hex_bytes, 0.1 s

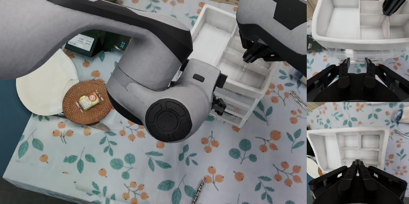R 222 615 419, -20 97 14, 86 24 -45, 1. L 119 703 367, 30 78 55, 88 -1 -47, 41. Camera 862, 0 90 44, 100 0 0

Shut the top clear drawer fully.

800800800800800800FFF80080080080080080082D
